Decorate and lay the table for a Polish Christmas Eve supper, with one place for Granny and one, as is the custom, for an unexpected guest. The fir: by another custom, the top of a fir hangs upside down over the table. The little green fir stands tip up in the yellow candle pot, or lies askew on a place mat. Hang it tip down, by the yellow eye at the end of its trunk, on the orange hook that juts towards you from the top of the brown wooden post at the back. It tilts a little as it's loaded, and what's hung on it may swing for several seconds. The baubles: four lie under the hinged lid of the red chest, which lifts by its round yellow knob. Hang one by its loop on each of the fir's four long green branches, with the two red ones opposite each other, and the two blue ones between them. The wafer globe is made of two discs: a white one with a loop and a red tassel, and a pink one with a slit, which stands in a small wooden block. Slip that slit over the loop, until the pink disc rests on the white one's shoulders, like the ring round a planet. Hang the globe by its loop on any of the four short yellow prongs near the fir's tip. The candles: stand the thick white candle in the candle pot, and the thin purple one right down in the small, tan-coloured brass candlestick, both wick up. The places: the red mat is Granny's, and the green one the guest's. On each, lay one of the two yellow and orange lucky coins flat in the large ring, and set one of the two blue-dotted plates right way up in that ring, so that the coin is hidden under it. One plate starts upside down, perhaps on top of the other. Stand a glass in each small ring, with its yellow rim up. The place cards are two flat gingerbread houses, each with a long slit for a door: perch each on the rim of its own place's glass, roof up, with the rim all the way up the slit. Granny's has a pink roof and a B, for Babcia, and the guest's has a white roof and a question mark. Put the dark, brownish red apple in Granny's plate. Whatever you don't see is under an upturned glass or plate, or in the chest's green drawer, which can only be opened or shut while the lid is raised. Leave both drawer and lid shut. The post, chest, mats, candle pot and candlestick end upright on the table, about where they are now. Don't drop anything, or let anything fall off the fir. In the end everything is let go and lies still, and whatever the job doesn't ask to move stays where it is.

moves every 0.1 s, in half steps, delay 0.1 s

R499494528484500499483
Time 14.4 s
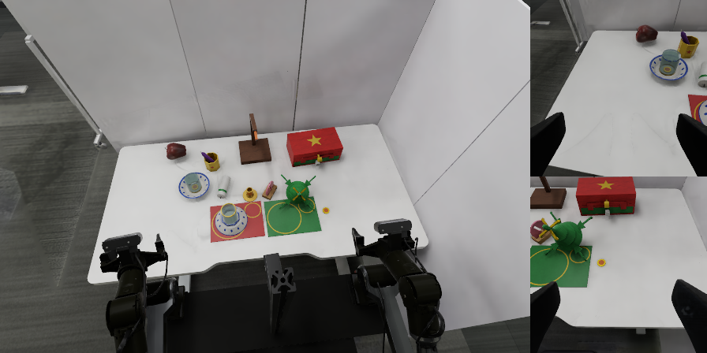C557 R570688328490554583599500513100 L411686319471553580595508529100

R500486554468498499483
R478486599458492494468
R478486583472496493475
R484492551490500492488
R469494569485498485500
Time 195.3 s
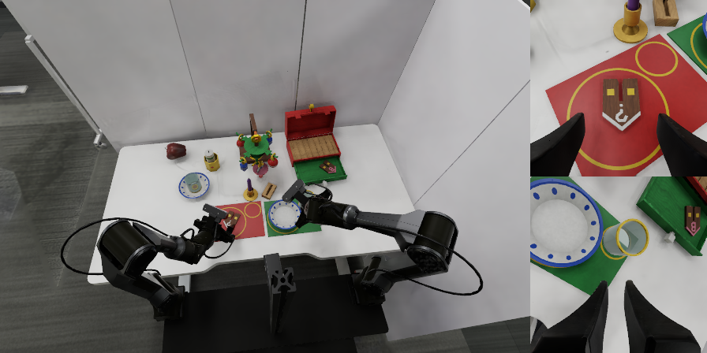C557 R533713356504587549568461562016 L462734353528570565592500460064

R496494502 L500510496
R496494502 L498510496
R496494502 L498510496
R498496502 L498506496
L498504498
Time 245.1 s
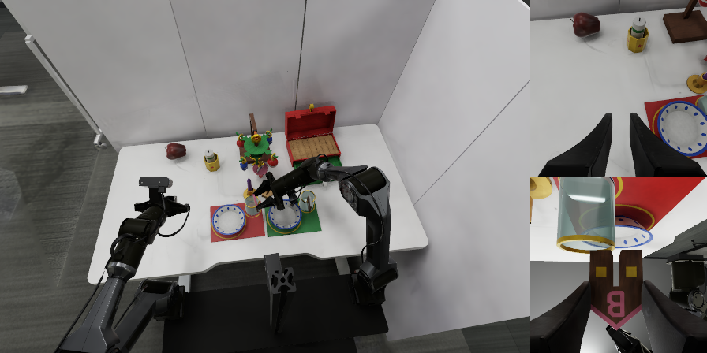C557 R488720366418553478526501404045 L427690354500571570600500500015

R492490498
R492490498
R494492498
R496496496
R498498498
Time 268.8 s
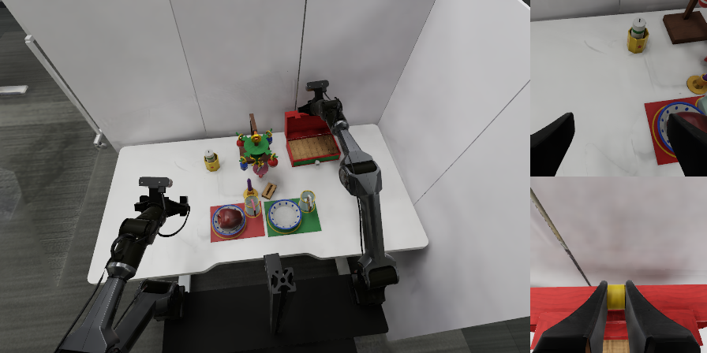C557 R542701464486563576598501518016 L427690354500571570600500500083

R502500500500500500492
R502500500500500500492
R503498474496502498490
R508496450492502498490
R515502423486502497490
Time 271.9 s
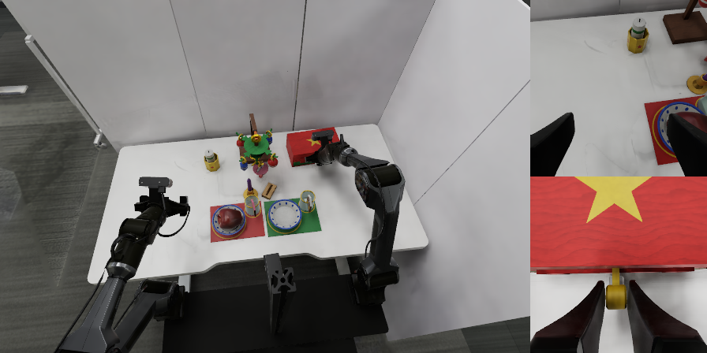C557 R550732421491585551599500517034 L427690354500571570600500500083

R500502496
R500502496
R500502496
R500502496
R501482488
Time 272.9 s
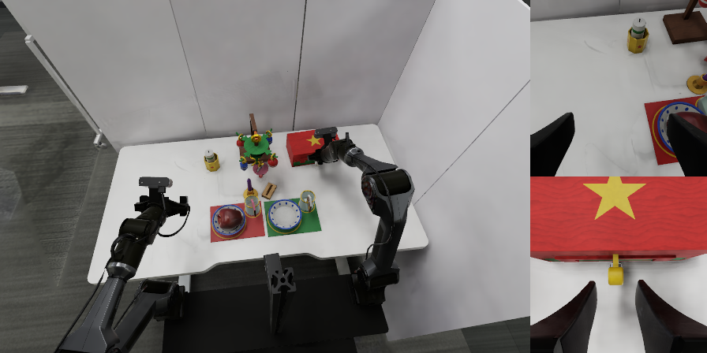C557 R551718413491585552598500517035 L427690354500571570600500500083

R509380382516496503500
R510388372516496503500
R514406359518496505500
R519420353518496505500
R523444347518494505500
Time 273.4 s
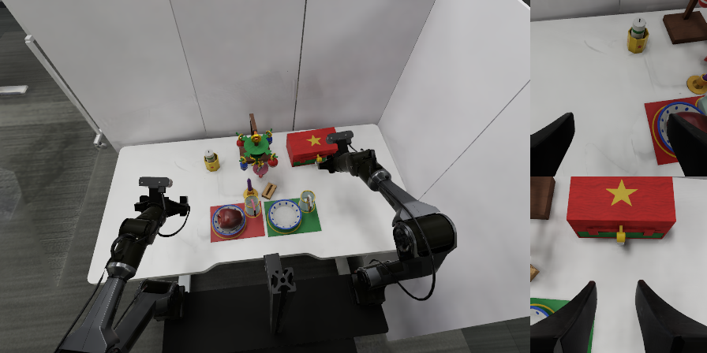C557 R554696386487577562598500520035 L427690354500571570600500500083

R525462345518494505500
R520482377516496503500
R512496408512496503500
R506498452506498502500
R505498478
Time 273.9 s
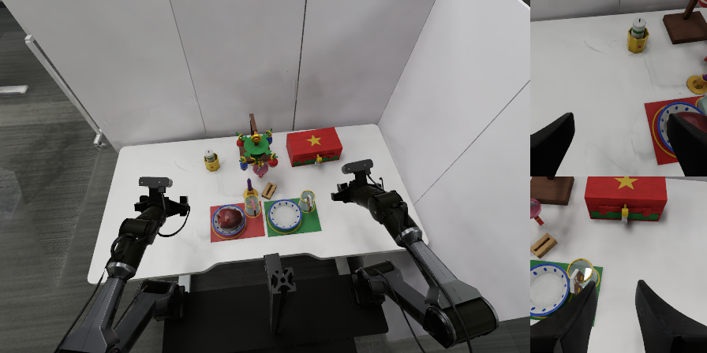C557 R558691362483570569597501523035 L427690354500571570600500500083

R500496494
R500496498
hold
hold
hold
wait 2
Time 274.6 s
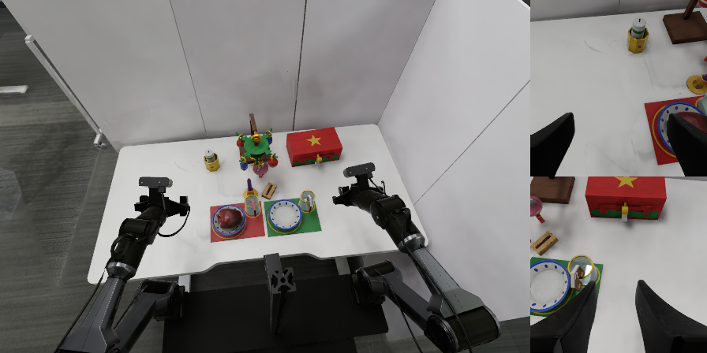C557 R558691361483570569597501523035 L427690354500571570600500500083

hold
hold
hold
hold
hold
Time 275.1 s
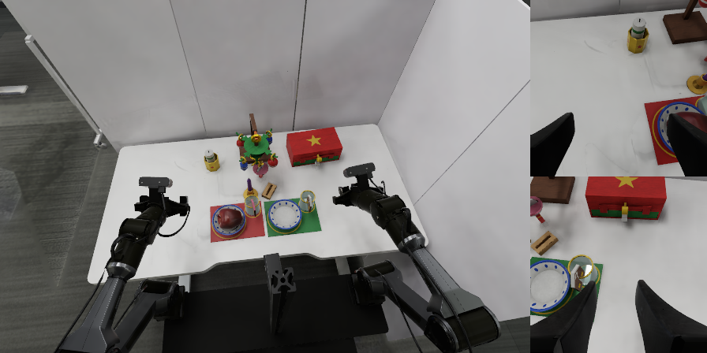C557 R558691361483570569597501523035 L427690354500571570600500500083

hold
hold
hold
hold
hold
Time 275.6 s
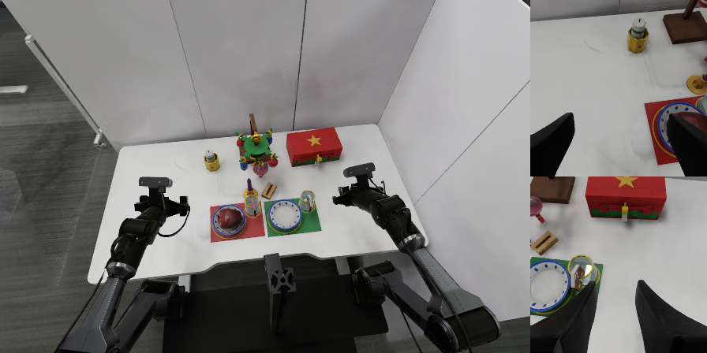C557 R558691361483570569597501523035 L427690354500571570600500500083

done
